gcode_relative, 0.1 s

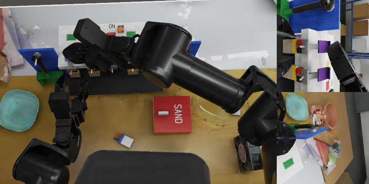R 456 187 271, 28 77 -58, 94 -34 0, 0. L 410 190 179, 91 1 -42, 2 -100 1, 44. Camera 96 1 1104, 27 -1 -96, -4 -100 0

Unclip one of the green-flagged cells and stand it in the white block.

T1 G91 G1 X-0.8 Y0.1 Z0.4 A0.2 B0.2 C-0.1 S0.0
T2 G91 G1 X3.9 Y0.5 Z-0.5 A0.0 B0.0 C0.0 S45.4
